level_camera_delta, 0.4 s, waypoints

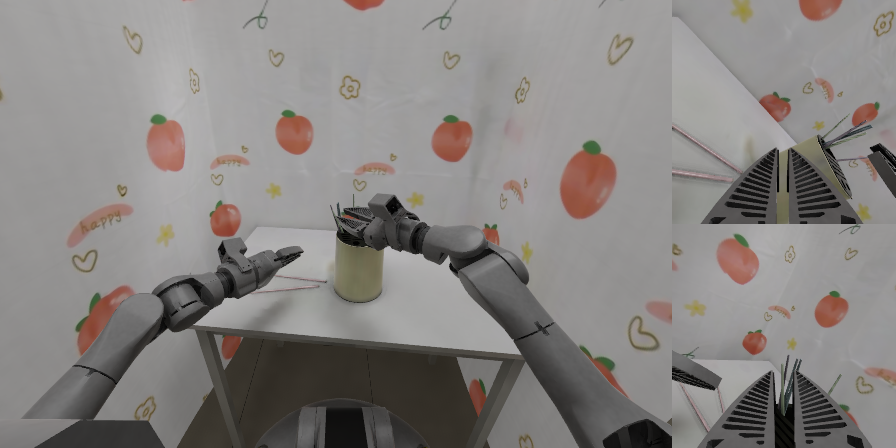R 25 318 664, -63 16 76, 65 -43 62, 23. L -109 429 652, 53 22 82, 55 -82 -14, 11. Base. Camera 594, 0 46 89, 100 0 0

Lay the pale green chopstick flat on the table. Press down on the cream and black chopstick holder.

R499500500500500500501 L555459494532529526499 B500500500
